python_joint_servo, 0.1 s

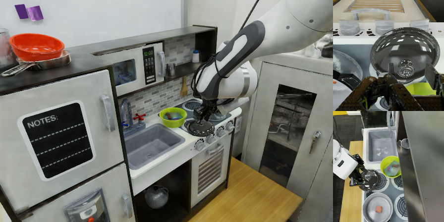R joints -11 36 -1 -106 14 160 -25, 709 -154 118, 34 0 -94, -1 100 -1, 50. Camera 199 424 584, 69 -54 -48, -63 -78 -4
arm.servo_j([-0.194, 0.623, -0.022, -1.845, 0.241, 2.791, -0.443])
arm.gripper.move(0.050)

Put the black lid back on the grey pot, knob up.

arm.servo_j([-0.199, 0.674, -0.017, -1.781, 0.246, 2.784, -0.438])
